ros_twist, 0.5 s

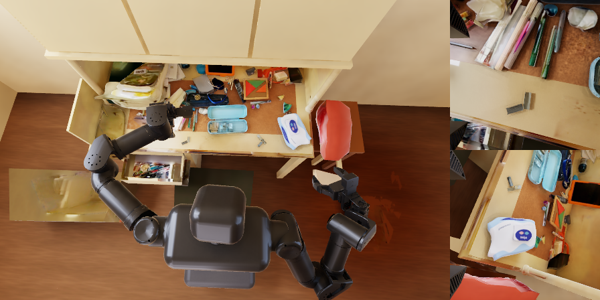R 266 -440 224, 76 30 -58, 39 -92 4, 94. L 498 265 110, 6 3 -100, -98 -18 -7, 94. Camera 27 -21 1231, 30 1 -95, 3 -100 0

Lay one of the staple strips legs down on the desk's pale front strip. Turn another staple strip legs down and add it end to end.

right_twist: {linear: {x: 0.000, y: 0.000, z: 0.000}, angular: {x: 0.00, y: 0.00, z: 0.00}}
right_gripper: {position: 0.094}
left_twist: {linear: {x: -0.032, y: -0.145, z: -0.085}, angular: {x: -0.05, y: 0.11, z: -0.20}}
left_gripper: {position: 0.094}
